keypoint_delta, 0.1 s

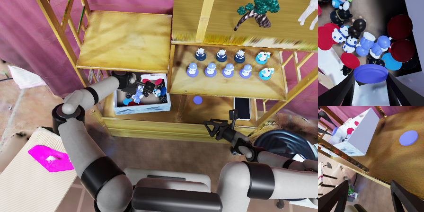R 239 1040 384, -69 33 64, 67 62 40, 56. L -111 1032 547, 4 99 11, -32 12 -94, 42. Camera 1135, 1 91 41, 100 -1 0

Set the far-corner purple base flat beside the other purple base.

R499502481496473498489491501 L497484479526499510520495501
